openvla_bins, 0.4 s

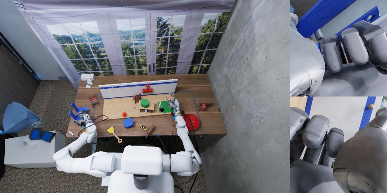R 207 9 1485, -83 -50 26, -47 37 -80, 95, tips -69 -105 242, -69 -218 241, -21 -128 155, -1 -126 152, 16 -134 143. L -641 191 1416, -100 -1 -3, -1 -88 48, 33, tips -73 152 216, -73 195 216, -33 154 119, -11 157 116, 4 170 108. Camera 1381, 0 -55 -83

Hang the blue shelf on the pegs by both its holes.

128 128 128 128 128 128 255 128 128 128 128 128 128 128 128 128 128 128 128 128 128 128 161 101 129 134 148 159 0 128 128 128 128 128 128 128 128 128 128 128 128 128 128 128
